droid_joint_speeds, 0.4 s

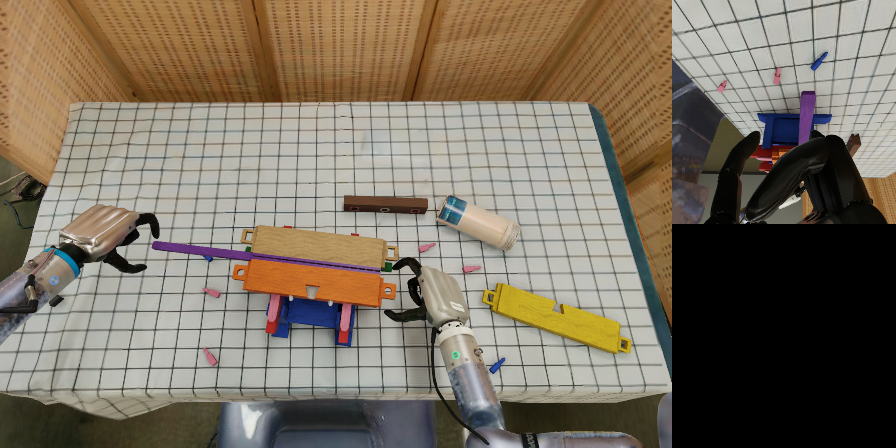R joints 30 -90 13 -116 -39 76 -26, 363 -132 119, 17 89 -42, 98 -21 -4, 79, tips -28 86 126, -38 150 137, -40 85 90, -52 87 72, -66 87 59. L joints -65 -54 28 -96 65 52 -19, 420 313 180, -15 -55 -82, 98 -18 -6, 53, tips 19 91 119, 39 134 139, 33 85 81, 45 87 64, 61 89 53. Camera 204 -32 850, 37 1 -93, 1 -100 -1

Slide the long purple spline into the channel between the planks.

[0.00, 0.00, 0.00, 0.00, 0.00, 0.00, 0.00, 0.19, 0.000, 0.000, 0.000, 0.000, 0.000, 0.000, 0.000, 0.000, 0.000, 0.000, 0.000, 0.000, 0.000, 0.000, 0.000, 0.04, -0.07, 0.09, 0.12, 0.03, -0.04, 0.18, 0.42, 0.000, 0.000, 0.000, 0.000, 0.000, 0.000, 0.000, 0.000, 0.000, 0.000, 0.000, 0.000, 0.000, 0.000, 0.000]
